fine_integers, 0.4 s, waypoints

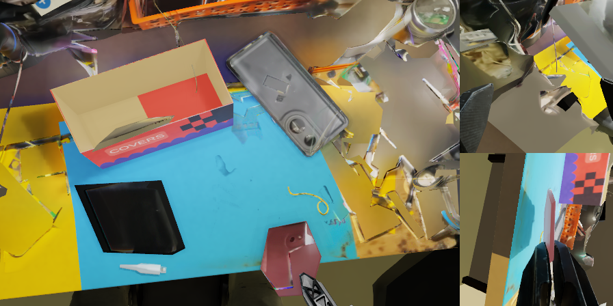R 112 -163 43, 81 46 -35, 31 18 94, 3. L 160 354 254, 70 -40 -59, -47 -88 4, 82. Camera 134 6 846, 17 -9 -98, 0 -100 9
11245,-16318,4278,10990,19052,13116,287,16008,35414,25390,25259,-5951,12626,8220

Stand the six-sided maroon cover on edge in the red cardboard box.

22440,-9862,13715,11665,21662,15553,0,16009,35399,25401,25257,-5964,12625,8220
